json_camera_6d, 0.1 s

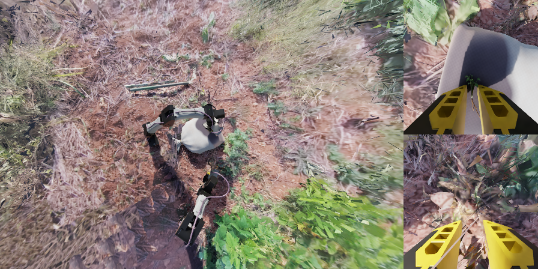R 76 310 1174, 24 -31 92, 90 42 -10, 34. L 79 -38 1158, 17 50 85, -77 61 -20, 17. Camera 1229, 0 -21 -98
{"right": {"position": [0.076, 0.310, 1.174], "rotation": [0.356, -0.852, -0.383, 0.902, 0.420, -0.096], "gripper": 0.034}, "left": {"position": [0.079, -0.038, 1.158], "rotation": [0.617, 0.619, -0.486, -0.768, 0.608, -0.201], "gripper": 0.017}}

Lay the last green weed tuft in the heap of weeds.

{"right": {"position": [0.074, 0.305, 1.144], "rotation": [0.362, -0.850, -0.383, 0.900, 0.426, -0.095], "gripper": 0.036}, "left": {"position": [0.072, -0.054, 1.130], "rotation": [0.677, 0.562, -0.475, -0.709, 0.672, -0.214], "gripper": 0.000}}
